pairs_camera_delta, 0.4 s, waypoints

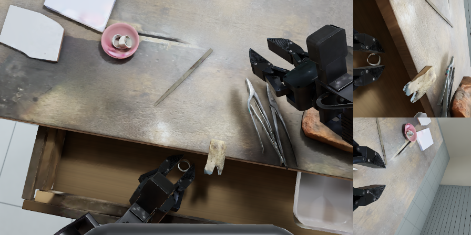R 168 -130 745, -42 -53 74, 85 -52 11, 36. L 18 111 895, 50 -46 73, 76 63 -13, 28. Camera 821, 0 -20 -98

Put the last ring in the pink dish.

R: position x=+0 y=+0 z=+0 rotation rx=-0.1 ry=+0.0 rz=+0.0 grip=+1 | L: position x=-34 y=+8 z=-91 rotation rx=+1.2 ry=+1.3 rz=-0.2 grip=-28
